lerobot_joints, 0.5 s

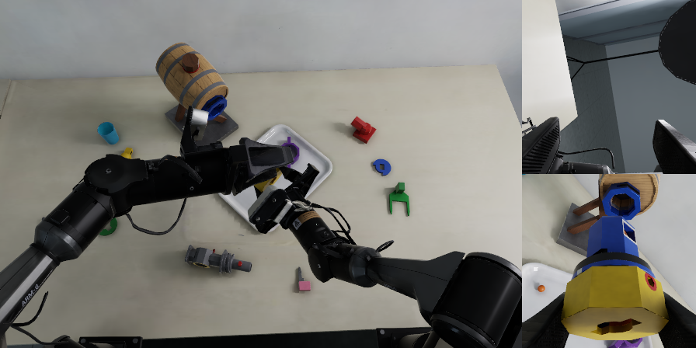R joints 50 100 -35 34 -42 -53, 335 -28 160, 84 43 -33, 54 -63 56, 62. L joints -28 81 -62 -88 47 21, 256 -28 371, 23 -95 -20, -19 -25 95, 72. Camera 2 -4 857, 44 -1 -90, -3 -100 0
{"right_j1.pos": 50.4, "right_j2.pos": 100.3, "right_j3.pos": -35.5, "right_j4.pos": 33.6, "right_j5.pos": -42.4, "right_j6.pos": -53.5, "right_grip.pos": 62, "left_j1.pos": -27.6, "left_j2.pos": 80.8, "left_j3.pos": -61.9, "left_j4.pos": -87.7, "left_j5.pos": 47.5, "left_j6.pos": 21.4, "left_grip.pos": 73}

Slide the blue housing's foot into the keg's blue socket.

{"right_j1.pos": 48.9, "right_j2.pos": 117.4, "right_j3.pos": -49.7, "right_j4.pos": 35.1, "right_j5.pos": -50.8, "right_j6.pos": -58.9, "right_grip.pos": 50, "left_j1.pos": -27.6, "left_j2.pos": 80.8, "left_j3.pos": -61.9, "left_j4.pos": -87.7, "left_j5.pos": 47.5, "left_j6.pos": 21.4, "left_grip.pos": 73}
